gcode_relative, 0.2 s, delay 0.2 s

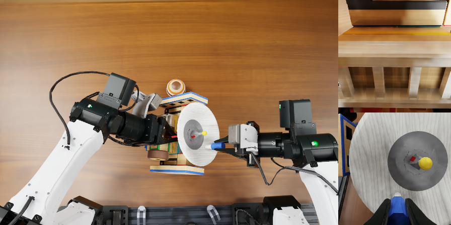R 169 -95 212, 10 88 -47, 100 -9 5, 17. L 197 40 180, -11 -72 -69, -11 -68 73, 63. Camera 33 30 903, 31 0 -95, -2 -100 0

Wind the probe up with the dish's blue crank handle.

T1 G91 G1 X4.9 Y0.1 Z0.1 A0.5 B0.5 C0.1 S2.4
T2 G91 G1 X0.6 Y1.2 Z-1.0 A0.2 B0.1 C0.2 S52.5
